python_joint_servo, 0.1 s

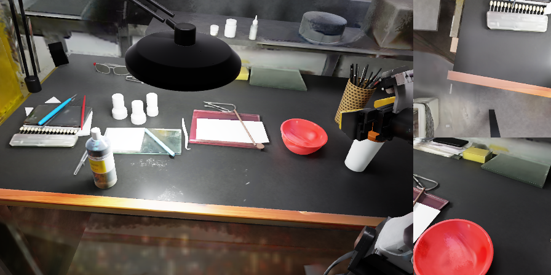R joints -47 67 30 4 -54 -34, 299 -432 170, 93 20 -31, 24 -97 10, 92. L joints 13 78 97 -84 6 13, 276 358 303, 45 0 -89, -1 -100 -1, 94. Camera -145 3 484, 75 -17 -63, -16 -98 8
right.servo_j([-0.821, 1.174, 0.521, 0.074, -0.945, -0.598])
right.gripper.move(0.092)
left.servo_j([0.230, 1.354, 1.701, -1.462, 0.105, 0.219])
left.gripper.move(0.094)

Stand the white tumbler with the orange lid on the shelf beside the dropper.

right.servo_j([-1.151, 1.068, 0.337, 0.093, -1.267, -0.762])
right.gripper.move(0.093)
